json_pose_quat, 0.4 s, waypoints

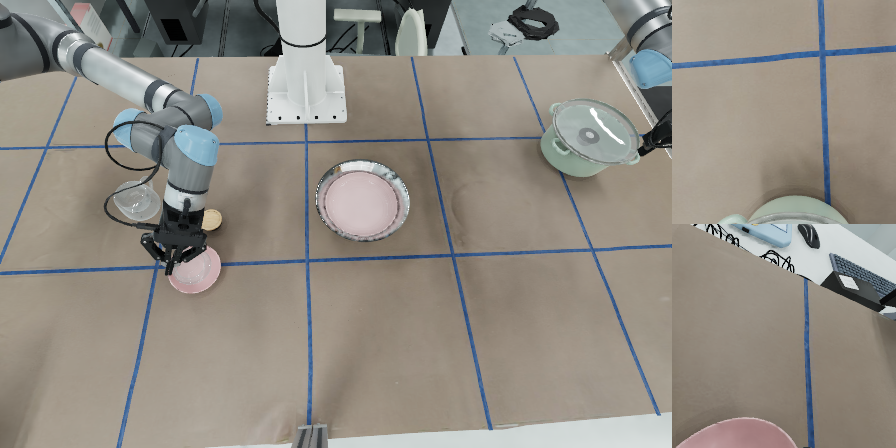R 640 -315 116, 56 -40 -72, 1 -87 50, 4. L 446 834 234, -6 9 -99, -6 -99 -9, 87. Camera 857 24 807, -41 6 -91, 6 100 3
{"right": {"position": [0.640, -0.315, 0.116], "rotation": [0.244, 0.924, 0.082, 0.282], "gripper": 0.004}, "left": {"position": [0.446, 0.834, 0.234], "rotation": [0.046, -0.998, 0.028, 0.030], "gripper": 0.087}}

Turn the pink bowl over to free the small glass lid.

{"right": {"position": [0.640, -0.259, 0.116], "rotation": [0.400, 0.860, 0.276, 0.157], "gripper": 0.000}}
